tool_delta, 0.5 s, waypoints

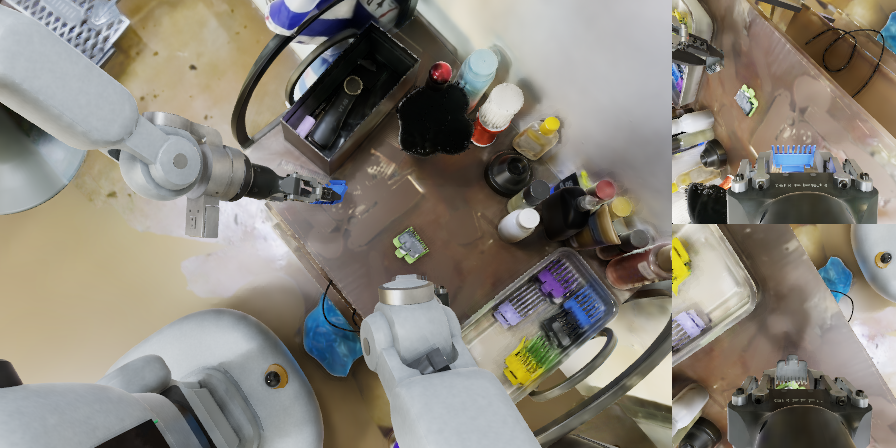R 122 903 69, 13 96 24, -99 15 -5, 38. L -18 906 217, 67 74 2, -73 66 18, 50. Camera 962, 0 98 19, 100 0 0

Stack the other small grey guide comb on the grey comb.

R496497500501499589488 L501495499501501402488
